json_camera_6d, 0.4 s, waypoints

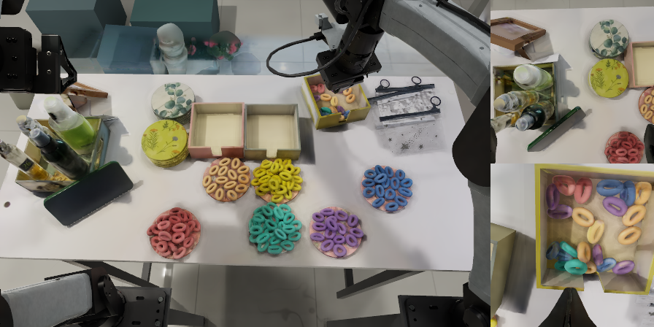R 185 -155 701, -2 33 95, 95 -29 12, 0. L -282 -119 457, 4 -6 100, 100 3 -4, 98. Camera 679, -2 -43 -90
{"right": {"position": [0.185, -0.155, 0.701], "rotation": [-0.315, -0.899, 0.304, 0.949, -0.292, 0.120], "gripper": 0.000}, "left": {"position": [-0.282, -0.119, 0.457], "rotation": [0.025, -0.998, -0.066, 0.999, 0.028, -0.042], "gripper": 0.098}}

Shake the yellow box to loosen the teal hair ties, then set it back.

{"right": {"position": [0.212, -0.166, 0.717], "rotation": [-0.275, -0.958, 0.080, 0.959, -0.266, 0.100], "gripper": 0.034}, "left": {"position": [-0.282, -0.119, 0.457], "rotation": [0.025, -0.997, -0.067, 0.999, 0.028, -0.042], "gripper": 0.098}}
